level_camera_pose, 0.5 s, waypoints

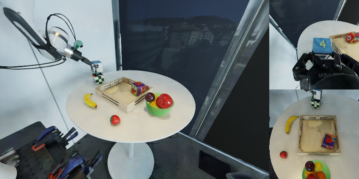R -320 240 806, 65 60 45, 57 -1 -82, 68. Camera 397, 1 49 87, 100 -3 0
R420560452565560545557499418068

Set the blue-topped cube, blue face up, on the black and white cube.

R420561452566560545557499418027
